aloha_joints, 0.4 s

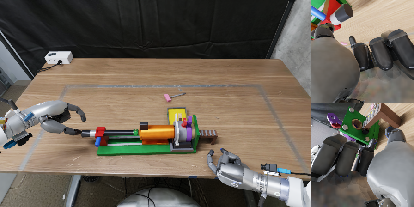R joints -95 -69 -12 -108 -147 -26 -28, 366 -204 48, 98 15 -14, 15 -99 -6, 28, tips -57 -146 227, -54 -182 226, -27 -140 130, -8 -146 121, 9 -152 116. L joints 84 37 -24 -114 23 -24 -32, 414 285 132, 1 -42 -91, 100 4 0, 39, tips -62 147 219, -62 197 219, -28 152 127, -8 158 118, 9 162 111. Camera 64 4 642, 67 3 -74, 2 -100 -2
[1.469, 0.654, -0.412, -1.993, 0.405, -0.426, -0.564, 0.41, -0.062, 0.147, 0.219, -0.062, 0.197, 0.219, -0.028, 0.152, 0.127, -0.008, 0.158, 0.118, 0.009, 0.162, 0.111, -1.655, -1.198, -0.215, -1.891, -2.559, -0.461, -0.493, 0.29, -0.057, -0.146, 0.227, -0.054, -0.182, 0.226, -0.027, -0.140, 0.130, -0.008, -0.146, 0.121, 0.009, -0.152, 0.116]

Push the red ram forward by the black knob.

[1.469, 0.654, -0.412, -1.993, 0.405, -0.426, -0.564, 0.43, -0.062, 0.147, 0.219, -0.062, 0.196, 0.219, -0.028, 0.152, 0.127, -0.009, 0.158, 0.118, 0.009, 0.162, 0.111, -1.676, -1.204, -0.191, -1.882, -2.550, -0.473, -0.536, 0.32, -0.056, -0.147, 0.227, -0.053, -0.181, 0.226, -0.027, -0.140, 0.130, -0.008, -0.146, 0.122, 0.009, -0.152, 0.116]
